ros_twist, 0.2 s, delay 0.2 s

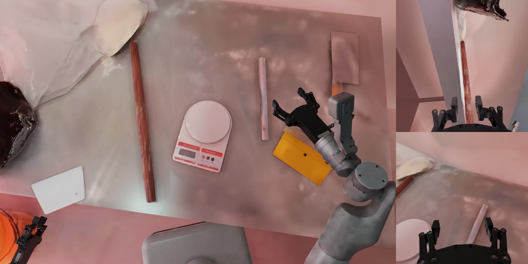R 465 -326 210, 92 25 -29, 26 -97 -1, 70. L 310 421 9, 86 -52 0, -2 -3 100, 28. Camera 230 -39 877, 28 -6 -96, -20 -98 0

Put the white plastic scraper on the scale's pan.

right_twist: {linear: {x: 0.000, y: 0.000, z: 0.000}, angular: {x: 0.00, y: 0.00, z: 0.00}}
right_gripper: {position: 0.070}
left_twist: {linear: {x: -0.001, y: 0.001, z: 0.006}, angular: {x: 0.00, y: -0.03, z: 0.02}}
left_gripper: {position: 0.028}
